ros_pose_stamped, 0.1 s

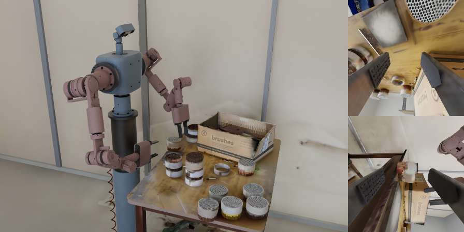R 188 64 43, 25 96 -11, 4 10 99, 81. L 352 127 137, 19 -13 -97, 22 97 -9, 57. Camera 941 -1679 953, -32 88 -34, 94 34 0
right_pose: {position: {x: 0.1876, y: 0.0640, z: 0.0431}, orientation: {x: 0.099, y: 0.738, z: 0.662, w: 0.083}}
right_gripper: {position: 0.0810}
left_pose: {position: {x: 0.3523, y: 0.1270, z: 0.1368}, orientation: {x: 0.106, y: 0.987, z: -0.056, w: 0.103}}
left_gripper: {position: 0.0568}

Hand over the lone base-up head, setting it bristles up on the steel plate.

right_pose: {position: {x: 0.1968, y: 0.1051, z: 0.0402}, orientation: {x: 0.099, y: 0.736, z: 0.665, w: 0.082}}
right_gripper: {position: 0.0820}
left_pose: {position: {x: 0.3762, y: 0.0951, z: 0.1708}, orientation: {x: 0.071, y: 0.974, z: -0.201, w: 0.074}}
left_gripper: {position: 0.0562}
